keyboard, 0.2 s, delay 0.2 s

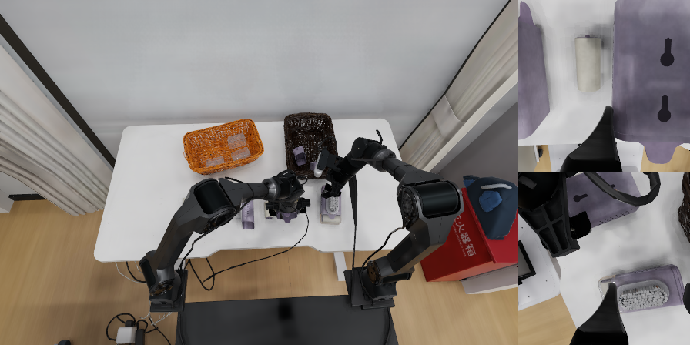R 237 849 435, -28 96 -2, 35 12 93, 63. L 106 926 380, 6 99 8, 100 -6 6, 72. Camera 1014, 1 87 50, 100 -1 0

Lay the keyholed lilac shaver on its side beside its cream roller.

R> a15 r5 w3 k3 e7 j2 x1 L> a7 r19 k1 e1 l8 x41
